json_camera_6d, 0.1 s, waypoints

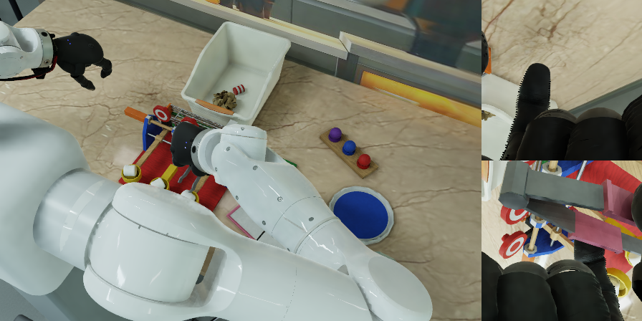R -81 0 993, 15 39 91, 71 60 -38, 32, tips -29 -122 196, -21 -165 190, -18 -125 116, -7 -126 104, 11 -118 94. L -348 -192 1134, 26 68 69, 49 -71 51, 34, tips -15 133 207, -11 169 192, -20 130 109, -8 128 98, 9 125 91. Camera 964, 0 -59 -81
{"right": {"position": [-0.081, 0.000, 0.993], "rotation": [0.691, -0.698, 0.185, 0.706, 0.598, -0.380], "gripper": 0.032, "thumb": [-0.029, -0.122, 0.196], "index": [-0.021, -0.165, 0.190], "middle": [-0.018, -0.125, 0.116], "ring": [-0.007, -0.126, 0.104], "little": [0.011, -0.118, 0.094]}, "left": {"position": [-0.348, -0.192, 1.134], "rotation": [-0.834, -0.203, 0.513, 0.487, -0.708, 0.511], "gripper": 0.034, "thumb": [-0.015, 0.133, 0.207], "index": [-0.011, 0.169, 0.192], "middle": [-0.020, 0.130, 0.109], "ring": [-0.008, 0.128, 0.098], "little": [0.009, 0.125, 0.091]}}

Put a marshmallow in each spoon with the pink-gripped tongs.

{"right": {"position": [-0.066, 0.010, 0.998], "rotation": [0.784, -0.595, 0.175, 0.610, 0.688, -0.392], "gripper": 0.035, "thumb": [-0.029, -0.122, 0.196], "index": [-0.021, -0.165, 0.190], "middle": [-0.018, -0.125, 0.116], "ring": [-0.007, -0.127, 0.104], "little": [0.011, -0.118, 0.094]}, "left": {"position": [-0.348, -0.192, 1.135], "rotation": [-0.835, -0.203, 0.512, 0.486, -0.710, 0.510], "gripper": 0.036, "thumb": [-0.013, 0.134, 0.207], "index": [-0.010, 0.167, 0.192], "middle": [-0.020, 0.130, 0.109], "ring": [-0.008, 0.128, 0.098], "little": [0.009, 0.125, 0.091]}}
